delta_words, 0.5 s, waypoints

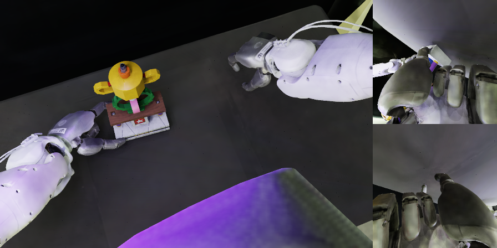R 144 751 440, -12 99 4, 34 8 -94, 37, tips -32 -72 202, -27 -116 199, -14 -76 99, 6 -79 90, 22 -88 79. L -174 769 303, 61 77 18, -28 -1 96, 70, tips -54 58 199, -52 142 199, -18 73 100, 1 74 93, 22 80 85. Camera 789, 0 93 38, 100 0 0

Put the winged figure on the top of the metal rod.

R right 110 up 4 away 67 tipaway 10 ccw 14 tipright 29 open 2t500500500i500501500 L right 0 tipaway 0 close 43t500500500i500500500r500500500
